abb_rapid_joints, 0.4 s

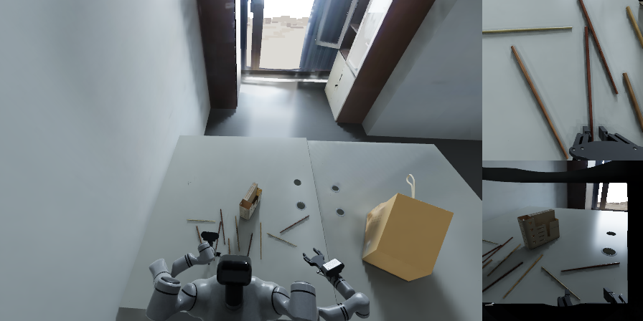R joints -13 116 -23 -80 -107 -102 90, 246 -398 156, 75 36 -55, 42 -91 -2, 62. L joints -20 -108 135 102 159 85 -235, 256 149 19, 20 -2 -98, -8 -100 0, 21. Camera -64 -30 1349, 63 2 -78, 3 -100 0
T_ROB_R: MoveAbsJ [-13.2,115.5,-22.8,-80.4,-107.0,-102.3,89.9], vmax, fine, tool0;
T_ROB_R: g_MoveTo 62.0;
T_ROB_L: MoveAbsJ [-20.3,-108.2,135.3,102.4,159.4,85.5,-235.5], vmax, fine, tool0;
T_ROB_L: g_MoveTo 20.7;

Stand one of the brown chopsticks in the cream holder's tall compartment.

T_ROB_L: MoveAbsJ [-20.6,-108.0,135.9,100.9,159.4,84.1,-235.5], vmax, fine, tool0;
T_ROB_L: g_MoveTo 20.0;
